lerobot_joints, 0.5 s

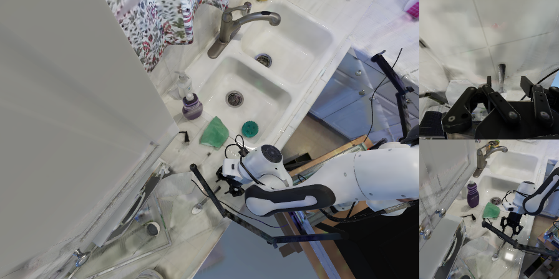R joints 40 8 26 -139 59 165 -91, 228 513 56, -9 49 -87, -98 -17 1, 58. Camera 280 555 977, 17 -10 -98, -46 -89 1
{"j1.pos": 40.3, "j2.pos": 8.1, "j3.pos": 25.6, "j4.pos": -139.4, "j5.pos": 58.7, "j6.pos": 164.9, "j7.pos": -90.5, "grip.pos": 67}

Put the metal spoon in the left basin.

{"j1.pos": 41.1, "j2.pos": 19.1, "j3.pos": 28.0, "j4.pos": -133.4, "j5.pos": 60.5, "j6.pos": 171.6, "j7.pos": -94.5, "grip.pos": 66}
